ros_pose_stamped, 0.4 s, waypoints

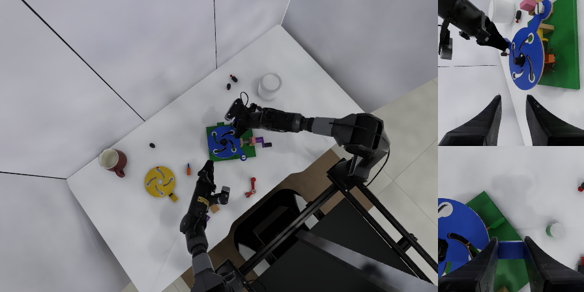R 418 -87 114, 46 18 -87, 36 -93 0, 28. L 335 102 166, 55 -73 -41, -34 26 -90, 27. Camera 240 140 1022, 15 -12 -98, -63 -78 0
right_pose: {position: {x: 0.4179, y: -0.0869, z: 0.1137}, orientation: {x: -0.950, y: -0.177, z: -0.252, w: 0.049}}
right_gripper: {position: 0.0278}
left_pose: {position: {x: 0.3351, y: 0.1019, z: 0.1661}, orientation: {x: -0.313, y: 0.780, z: -0.523, w: 0.142}}
left_gripper: {position: 0.0270}

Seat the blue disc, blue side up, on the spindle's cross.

right_pose: {position: {x: 0.4182, y: -0.0854, z: 0.0986}, orientation: {x: -0.950, y: -0.179, z: -0.251, w: 0.048}}
right_gripper: {position: 0.0168}
left_pose: {position: {x: 0.3350, y: 0.1017, z: 0.1660}, orientation: {x: -0.314, y: 0.780, z: -0.523, w: 0.142}}
left_gripper: {position: 0.0263}
